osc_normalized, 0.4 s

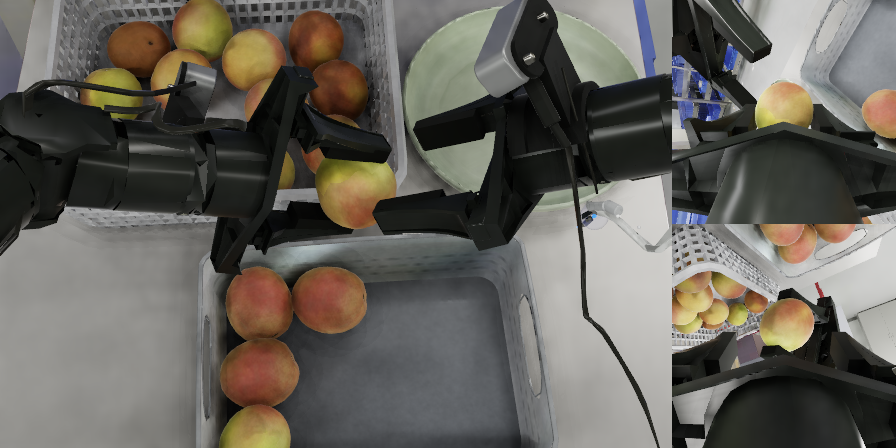R 332 -40 182, 12 84 -52, -90 32 31, 79. L 338 4 155, 20 -86 -48, -42 36 -83, 52. Camera 3 1 726, 47 2 -88, 1 -100 -2

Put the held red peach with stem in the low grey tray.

[0.006, 0.113, -0.062, 0.000, 0.000, 0.000, -0.89, 0.000, 0.000, 0.000, 0.000, 0.000, 0.000, -0.13]
